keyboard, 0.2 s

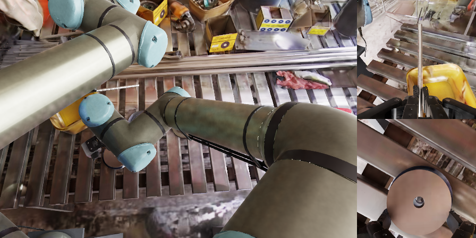R -166 763 230, 0 100 0, -56 0 83, 84. L -286 582 353, -57 74 -35, -46 7 88, 8. Camera 776, 3 91 42, 100 -3 0

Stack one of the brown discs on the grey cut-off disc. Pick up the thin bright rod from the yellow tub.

R> a1 f1 x6 L> x8
